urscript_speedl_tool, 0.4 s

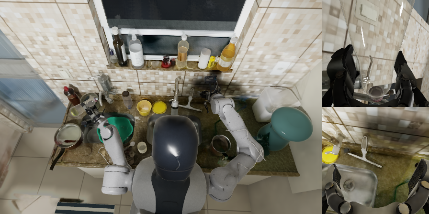R 289 951 688, -10 57 81, 99 -1 12, 121. L -512 1061 663, -65 -36 67, -21 -76 -61, 64. Camera 1286, 0 86 51, 100 0 0

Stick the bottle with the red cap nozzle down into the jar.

speedl(in_tool([0.000, 0.000, 0.000, 0.00, 0.00, 0.00]), a=5) # right
rq_move(0) # right
speedl(in_tool([-0.052, 0.042, -0.105, 0.04, -0.43, 0.57]), a=5) # left
rq_move(141) # left
